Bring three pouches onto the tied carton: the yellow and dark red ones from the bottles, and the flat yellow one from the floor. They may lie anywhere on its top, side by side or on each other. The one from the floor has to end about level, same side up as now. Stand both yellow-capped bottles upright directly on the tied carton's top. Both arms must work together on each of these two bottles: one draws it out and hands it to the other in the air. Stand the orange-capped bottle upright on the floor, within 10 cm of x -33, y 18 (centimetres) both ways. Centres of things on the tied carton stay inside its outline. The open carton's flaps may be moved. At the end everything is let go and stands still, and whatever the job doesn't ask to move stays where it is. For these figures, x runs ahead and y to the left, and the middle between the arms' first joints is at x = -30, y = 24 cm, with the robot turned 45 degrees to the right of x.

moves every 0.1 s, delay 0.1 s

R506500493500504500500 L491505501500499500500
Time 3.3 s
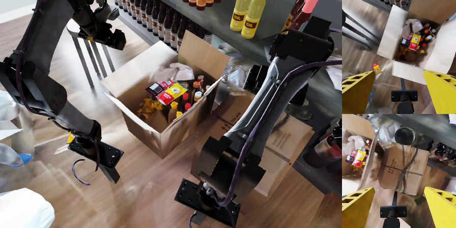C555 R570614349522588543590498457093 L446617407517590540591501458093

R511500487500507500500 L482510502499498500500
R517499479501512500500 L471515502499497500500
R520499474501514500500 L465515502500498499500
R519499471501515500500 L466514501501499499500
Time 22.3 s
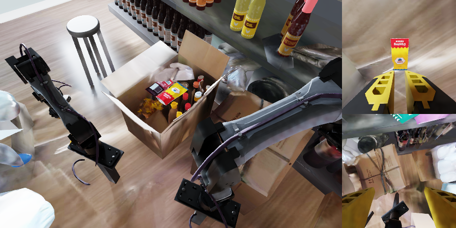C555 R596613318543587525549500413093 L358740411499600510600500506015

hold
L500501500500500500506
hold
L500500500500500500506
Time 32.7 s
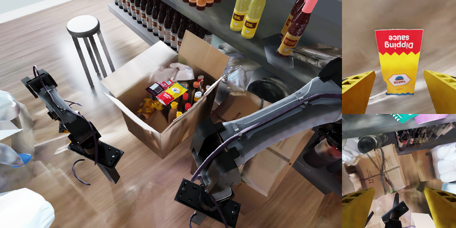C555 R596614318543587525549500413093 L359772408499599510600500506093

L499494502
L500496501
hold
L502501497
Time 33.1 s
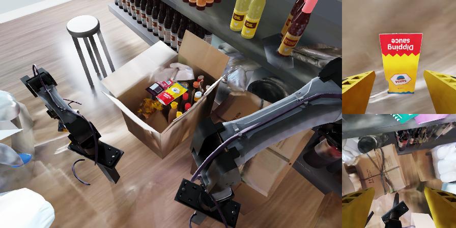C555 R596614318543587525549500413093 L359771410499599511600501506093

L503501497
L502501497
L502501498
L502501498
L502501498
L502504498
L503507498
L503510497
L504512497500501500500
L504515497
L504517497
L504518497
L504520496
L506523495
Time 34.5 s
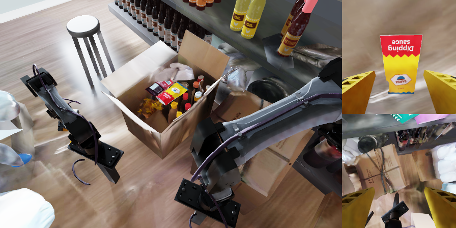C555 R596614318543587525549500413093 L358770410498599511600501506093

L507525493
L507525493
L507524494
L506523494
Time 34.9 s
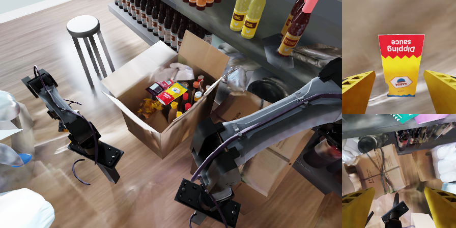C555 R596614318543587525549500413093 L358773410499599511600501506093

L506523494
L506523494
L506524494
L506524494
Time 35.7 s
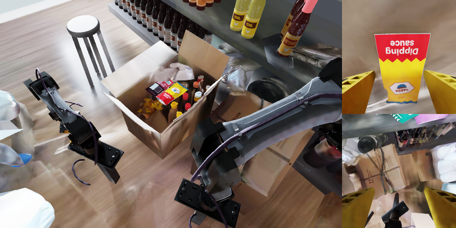C555 R596614318543587525549500413093 L358776410499599511600501506093

L500500500500500500500
L500500500
hold
L501501499
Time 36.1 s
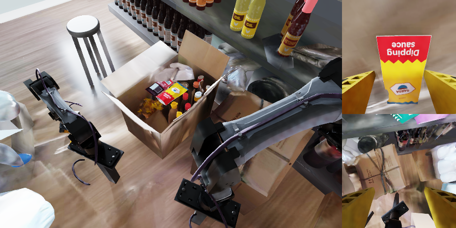C555 R596614318543587525549500413093 L358776411498599511600501506093

L501501499500500500495
L501501499500500500495
L501501499500500500492
L500501499500500500492
L500501499500500500492
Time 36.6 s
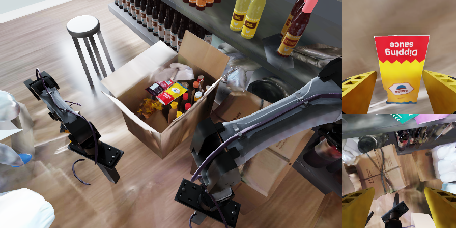C555 R596614318543587525549500413093 L358776411499599511600501506084

L499501499500500500492
L499501499500500500492
L499501499500500501492
L499501499500500501495
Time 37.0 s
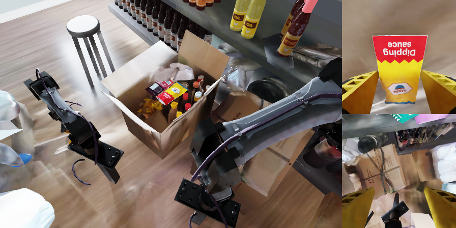C555 R596614318543587525549500413093 L358776411499599511600500506079

L499501499500500501506
hold
hold
hold
hold
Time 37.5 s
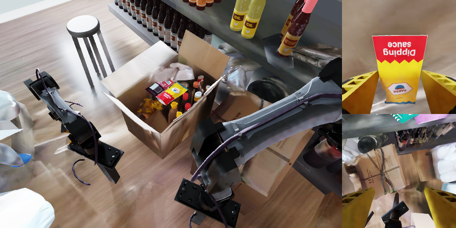C555 R596614318543587525549500413093 L358776411499599511600500506079

hold
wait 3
L499490499
L500479499
L500458500
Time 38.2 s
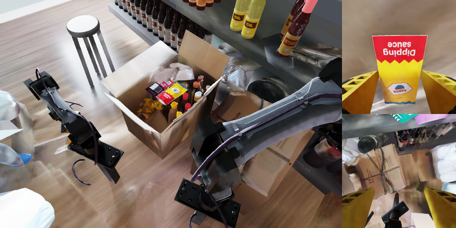C555 R596614318543587525549500413093 L359776410499599511600500506079

L494438506
L490425510
L490421511
L495425506500501500500
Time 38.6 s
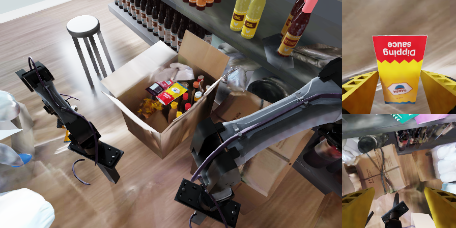C555 R596614318543587525549500413093 L359758410498599512600502506079

L502430499498501497500
L506432495498502496500
L508432493498502495500
L508430494500503496500
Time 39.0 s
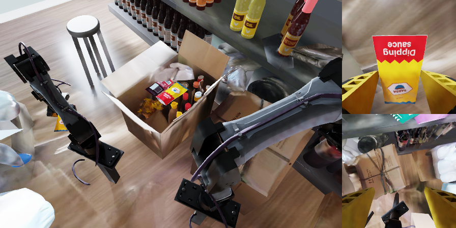C555 R596614318543587525549500413093 L356734413496599514600504506079

L508429496502505496500
L508428496503505495500
L509429496504505494500
L509429496505505494500
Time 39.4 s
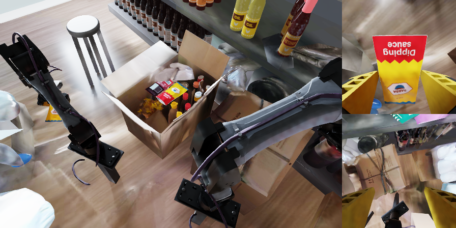C555 R596614318543587525549500413093 L356711413494599516600505504079

L508427498506506494500
L505423502507506495500
L503420504508506496500
L504419504508506496500
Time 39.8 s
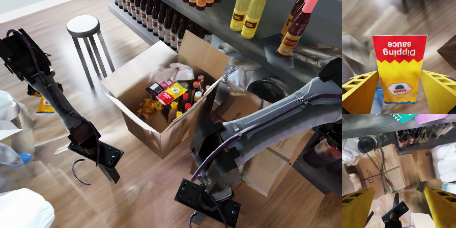C555 R596614318543587525549500413093 L356690412496598520600504501078

L507420502508506495500
L508421501507507495500
L509420500507507495500
L510443499506505495500
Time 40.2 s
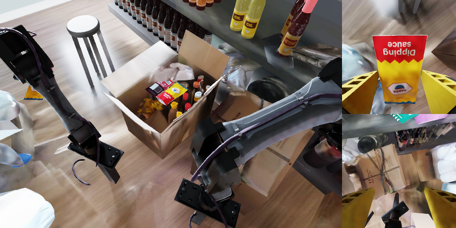C555 R596614318543587525549500413093 L355667413496596526600505497078

L511466498504504494500
L512485497503503494500
L508491500503503495500
L504490503504502497500
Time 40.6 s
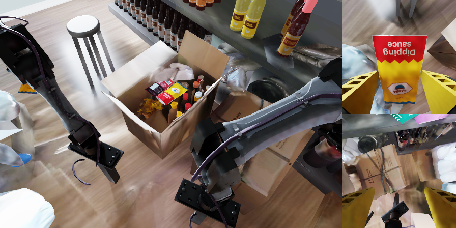C555 R596614318543587525549500413093 L356658412499596527600502495078

L502489504505502498500
L502489504505502498500
L501489505505502498500
L501489504505502498500
L501489505505502498500
L501489505505502498500
L501489505505502498500
L501489505505502498500
L501489505505502498500
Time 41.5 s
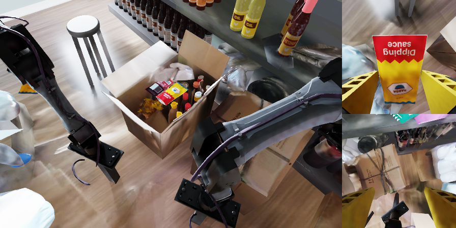C555 R596614318543587525549500413093 L357658412500596527600501495078

L500490505504502499500
L500493504503501499500
L501497502
hold
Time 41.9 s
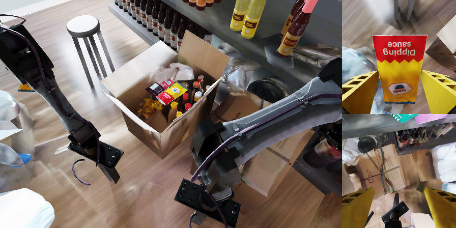C555 R596614318543587525549500413093 L357656413502595530600500493078

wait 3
L510498499501502500500
L521496498501504500500
L535494496502507499500
L545492495503509499500
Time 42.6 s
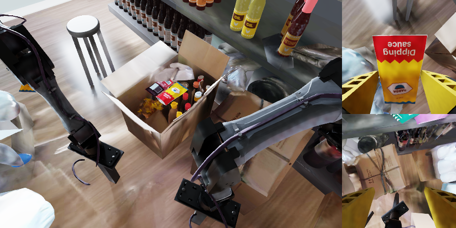C555 R596614318543587525549500413093 L359655412503595531600499492078

L550491497504511499500
L537495499503508499500
L536497498502508499500
L538499497502508499500
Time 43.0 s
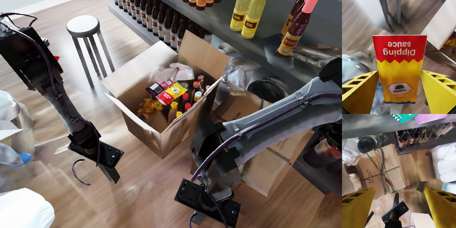C555 R596614318543587525549500413093 L372651411506594534599500484078

L547499495502509498500
L538497498502508499500
L537495498503508499500
L540498496502508498500
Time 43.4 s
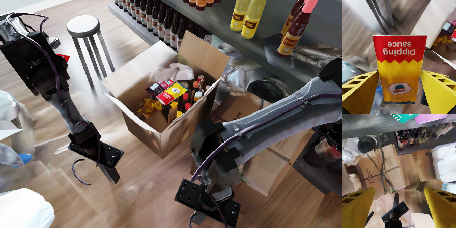C555 R596614318543587525549500413093 L384649409509593535597500475078

L547500494501509497500
L539499495501507497500
L538498495501506497500
L540500494501505497500
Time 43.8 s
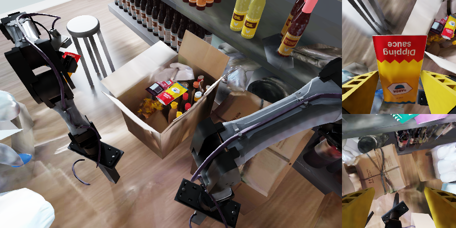C555 R596614318543587525549500413093 L395646408513592537594501465078

L547500493500506497500
L538500494500505497500
L536499494500504496500
L538501494500504496500
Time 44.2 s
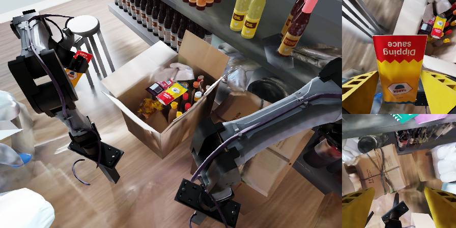C555 R596614318543587525549500413093 L408644407517591538590502457078

L545502492500505496500
L537501494500504497500
L535500494500503497500
L536501495499504497500
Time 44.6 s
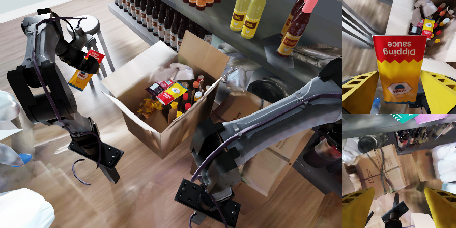C555 R596614318543587525549500413093 L421641405522590539586501449078

L542502493499505498500
L532502494499503499500
L530503494500502499500
L530503495500501500500
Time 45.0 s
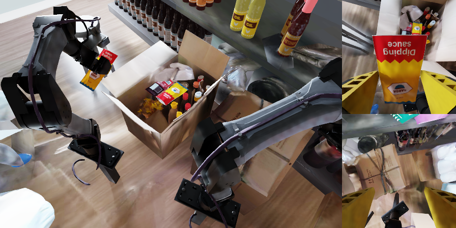C555 R596614318543587525549500413093 L434639403529588538581499441078

L537503494500503501500
L527502499
L525502500502500502500
L527502502503500502500
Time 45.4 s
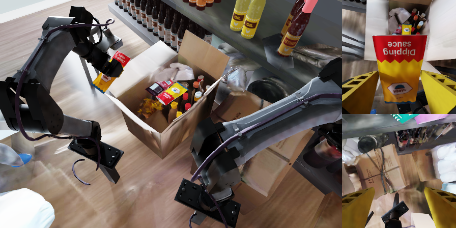C555 R596614318543587525549500413093 L447638398534588533575497434078

L535501501504503502500
L527501503504501502500
L526501504505499502500
L529500504505500502500
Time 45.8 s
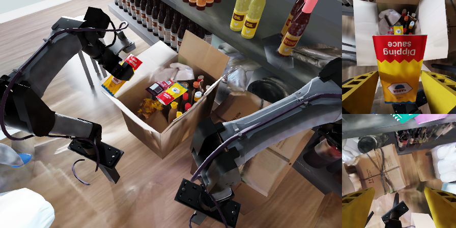C555 R596614318543587525549500413093 L457638395537588529568496427079

L537499503506502501500
L529499506506500501500
L530499509506499501500
L534499508506500501500
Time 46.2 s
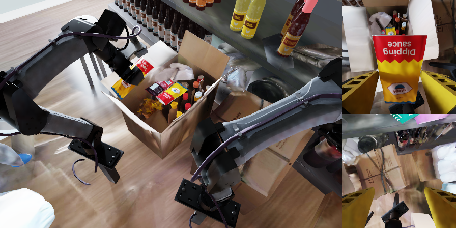C555 R596614318543587525549500413093 L468638390539588526562496421079

L542498506507502500500
L535495509507501499500
L536494510508500498500
L539494508508501498500
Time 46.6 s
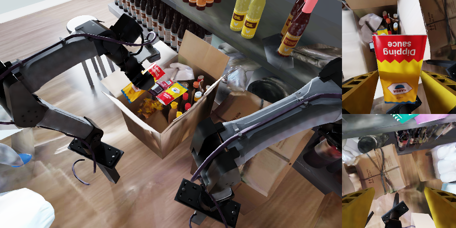C555 R596614318543587525549500413093 L478639385540589522554496416079

L546495504508503498500
L539495507507502498500
L539495508507501497500
L542494506507501497500
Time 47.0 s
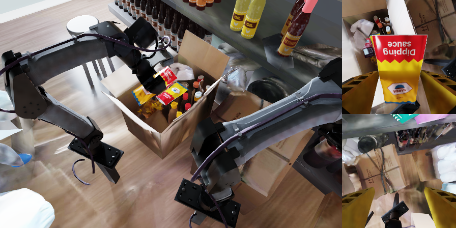C555 R596614318543587525549500413093 L489640381541589518547496412079

L549495502508503497500
L542495504507502497500
L542496505507502496500
L544496504507502496500
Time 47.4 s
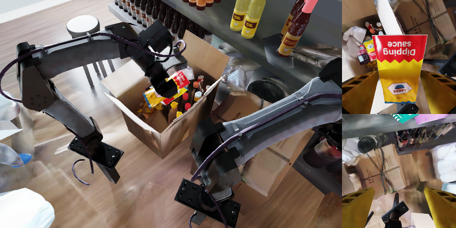C555 R596614318543587525549500413093 L500640377542589514539496408079

L551496501507504496500
L545497501507503496500
L544499502506503497500
L545502500506503498500
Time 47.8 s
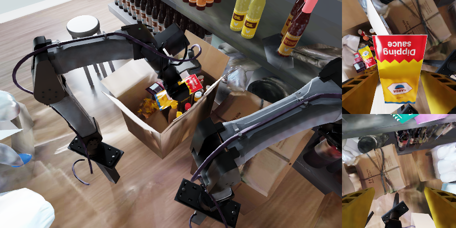C555 R596614318543587525549500413093 L511640374544589511531496405078

L552504497506504498500
L542506498506503498500
L541509499506503499500
L542511499506503500500
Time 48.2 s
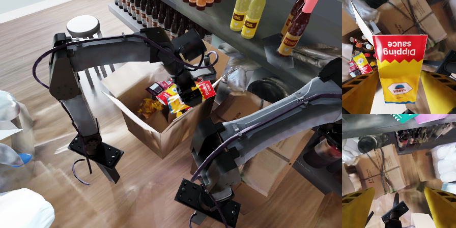C555 R596614318543587525549500413093 L521642369543590507523496403078

L549515496506505501500
L539516496505504501500
L535521495505504503500
L534524495505505504500
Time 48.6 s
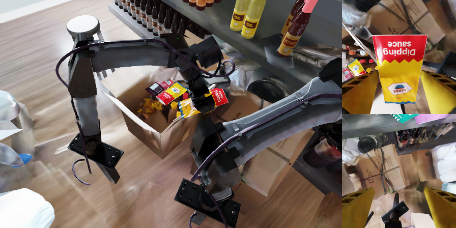C555 R596614318543587525549500413093 L532646365541591503516496401078

L540528493505506505500
L531527494505505506500
L526532493505505508500
L524533493505505509500
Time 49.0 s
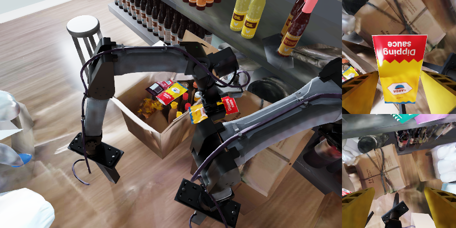C555 R596614318543587525549500413093 L542653362537593500510497401078

L528538491505506510500
L522535493505505509500
L517540494505505509500
L514542495505504509500
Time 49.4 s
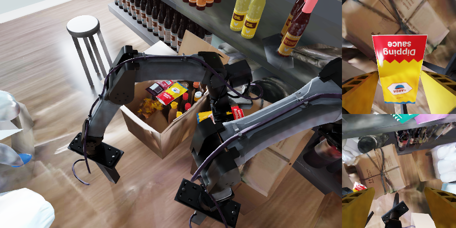C555 R596614318543587525549500413093 L549661358530595498503496400078

L519546495505505509500
L516541495505504508500
L511545496505503507500
L506544498505502506500
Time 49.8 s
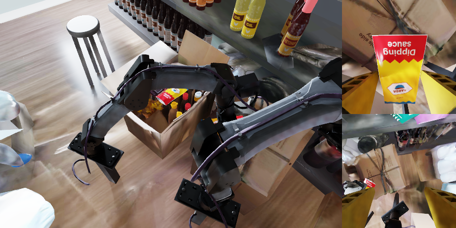C555 R596614318543587525549500413093 L554671355524597496499496400078

L507544500505502504500
L508545501505502503500
L508541501506502503500
L505539501506501503500
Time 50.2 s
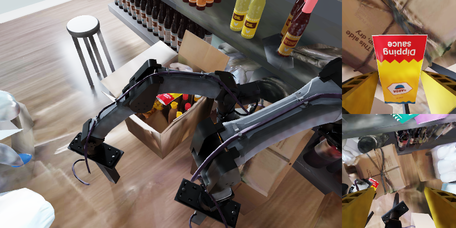C555 R596614318543587525549500413093 L555679355520598495497496400078

L503536501506501502500
L503534502505500502500
L502533503505500502500
L503531503505500501500
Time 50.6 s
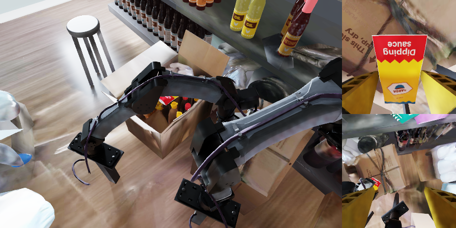C555 R596614318543587525549500413093 L555684354520598495496496400078

L501532503506500502500
L500532503506500502500
L501531503506500502500
L500529503505500502500
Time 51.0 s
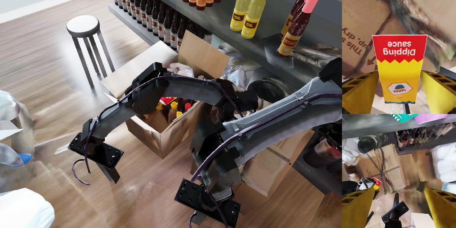C555 R596614318543587525549500413093 L556686354520598495496496400078

L500526503505500502500
L500524503505500503500
L499523503505500503500
L499523503506500503500
